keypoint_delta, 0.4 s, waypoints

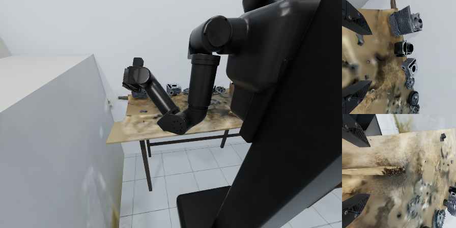R 586 494 796, -67 73 14, 20 0 98, 103. L -149 344 796, 19 60 78, 97 -2 -23, 103. Camera 555, 0 55 83, 100 0 0

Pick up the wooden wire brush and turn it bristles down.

R500506501504499511496500485 L505501498488502502512491504
